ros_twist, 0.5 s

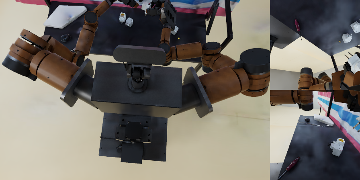R 513 -35 252, 19 89 -40, -76 40 52, 37, tips -94 -74 149, -104 -124 151, -69 -129 147, -37 -90 43, -19 -109 36. L 542 39 266, -43 -80 -42, 85 -21 -48, 64, tips -95 71 151, -113 138 155, -88 156 152, -36 90 44, -19 110 34. Camera -296 -2 1281, 27 1 -96, 8 -100 1

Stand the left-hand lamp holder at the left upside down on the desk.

right_twist: {linear: {x: -0.002, y: -0.003, z: 0.003}, angular: {x: 0.00, y: 0.00, z: 0.00}}
right_gripper: {position: 0.035}
right_thumb: {thumb_x: 0.000, thumb_y: 0.000, thumb_z: 0.000}
right_index: {index_x: 0.000, index_y: 0.000, index_z: 0.000}
right_middle: {middle_x: 0.000, middle_y: 0.000, middle_z: 0.000}
right_ring: {ring_x: 0.000, ring_y: 0.000, ring_z: 0.000}
right_little: {little_x: 0.000, little_y: 0.000, little_z: 0.000}
left_twist: {linear: {x: 0.003, y: 0.003, z: 0.007}, angular: {x: 0.00, y: 0.00, z: 0.00}}
left_gripper: {position: 0.063}
left_thumb: {thumb_x: 0.000, thumb_y: 0.000, thumb_z: 0.000}
left_index: {index_x: 0.000, index_y: 0.000, index_z: 0.000}
left_middle: {middle_x: 0.000, middle_y: 0.000, middle_z: 0.000}
left_ring: {ring_x: 0.000, ring_y: 0.000, ring_z: 0.000}
left_little: {little_x: 0.000, little_y: 0.000, little_z: 0.000}
